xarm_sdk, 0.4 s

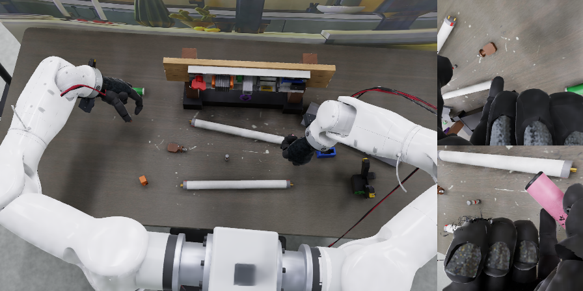R 387 -174 120, 50 -22 -84, 56 -66 50, 16, tips 10 -142 200, 8 -163 191, 2 -128 109, 15 -127 98, 24 -125 89. L 415 331 186, -67 -46 -59, 72 -17 -68, 49, tips -27 128 196, -16 186 192, -18 123 105, -6 123 92, 0 126 80. Camera -41 48 1253, 34 1 -94, 7 -100 1
right.set_servo_cartesian([386.9, -174.2, 120.3, 149.1, -11.7, 47.5])
right.set_gripper_position(150)
right.move_thumb(9.9, -141.8, 200.2)
right.move_index(7.8, -163.0, 191.4)
right.move_middle(2.3, -128.3, 109.4)
right.move_ring(15.1, -127.2, 97.9)
right.move_little(24.3, -125.1, 89.4)
left.set_servo_cartesian([415.1, 330.8, 186.2, -131.0, 26.4, 103.5])
left.set_gripper_position(461)
left.move_thumb(-26.9, 128.3, 196.4)
left.move_index(-16.4, 185.5, 192.2)
left.move_middle(-18.2, 122.7, 104.8)
left.move_ring(-6.1, 123.0, 92.5)
left.move_little(-0.3, 126.0, 80.1)

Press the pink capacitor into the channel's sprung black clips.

right.set_servo_cartesian([413.0, -141.7, 153.8, 134.9, -11.9, 61.2])
right.set_gripper_position(0)
right.move_thumb(9.8, -141.9, 200.2)
left.set_servo_cartesian([415.2, 330.8, 186.1, -131.1, 26.4, 103.5])
left.set_gripper_position(474)
left.move_thumb(-26.1, 127.9, 196.5)
left.move_index(-16.3, 185.4, 192.2)
left.move_ring(-6.0, 123.0, 92.6)
